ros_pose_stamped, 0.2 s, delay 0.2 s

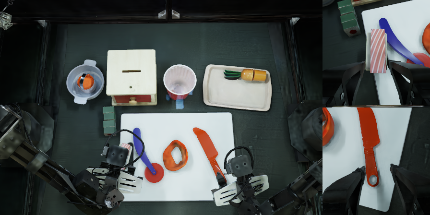R -126 -160 58, 61 21 -77, 29 -96 -2, 39. L -102 150 59, 59 -10 -80, -21 -98 -4, 37. Camera -238 29 991, 32 0 -95, -1 -100 0
right_pose: {position: {x: -0.1258, y: -0.1599, z: 0.0579}, orientation: {x: -0.930, y: -0.136, z: -0.335, w: 0.062}}
right_gripper: {position: 0.0394}
left_pose: {position: {x: -0.1019, y: 0.1498, z: 0.0588}, orientation: {x: 0.942, y: -0.109, z: 0.318, w: 0.015}}
left_gripper: {position: 0.0368}

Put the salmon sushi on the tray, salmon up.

right_pose: {position: {x: -0.0671, y: -0.1499, z: 0.1061}, orientation: {x: -0.982, y: 0.063, z: -0.171, w: 0.038}}
right_gripper: {position: 0.0402}
left_pose: {position: {x: -0.0436, y: 0.0506, z: 0.0783}, orientation: {x: 0.908, y: -0.274, z: 0.303, w: 0.088}}
left_gripper: {position: 0.0260}
